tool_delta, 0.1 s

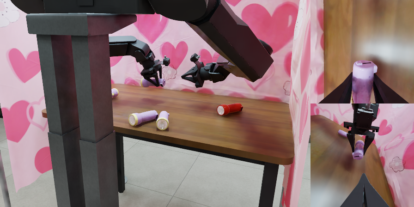R 130 248 1183, -83 24 50, 34 -50 80, 0. L 15 283 1232, 45 88 18, -34 36 -87, 36. Camera 377, 0 30 95, 100 0 0

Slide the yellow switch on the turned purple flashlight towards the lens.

R500499507504502502500 L518505494501502535484
